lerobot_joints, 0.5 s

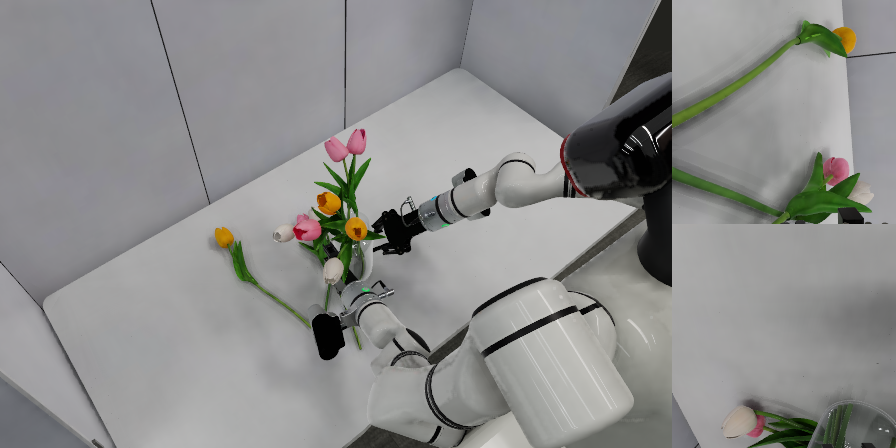R joints 26 126 -115 -62 -156 -34 308, 419 6 79, 50 43 -75, -86 19 -47, 24. L joints -19 -129 130 34 -66 28 -58, 448 103 61, 87 -21 -45, 44 -9 89, 0. Camera -53 465 1021, 47 -36 -80, -61 -79 0
{"right_j1.pos": 25.9, "right_j2.pos": 125.7, "right_j3.pos": -114.6, "right_j4.pos": -61.9, "right_j5.pos": -156.0, "right_j6.pos": -34.0, "right_j7.pos": 307.6, "right_grip.pos": 39, "left_j1.pos": -19.0, "left_j2.pos": -129.0, "left_j3.pos": 129.7, "left_j4.pos": 34.4, "left_j5.pos": -65.8, "left_j6.pos": 28.2, "left_j7.pos": -57.9, "left_grip.pos": 0}

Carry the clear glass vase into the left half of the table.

{"right_j1.pos": 28.5, "right_j2.pos": 122.9, "right_j3.pos": -120.2, "right_j4.pos": -62.2, "right_j5.pos": -154.0, "right_j6.pos": -31.0, "right_j7.pos": 313.3, "right_grip.pos": 41, "left_j1.pos": -20.8, "left_j2.pos": -128.6, "left_j3.pos": 135.5, "left_j4.pos": 34.3, "left_j5.pos": -70.0, "left_j6.pos": 29.1, "left_j7.pos": -58.6, "left_grip.pos": 0}
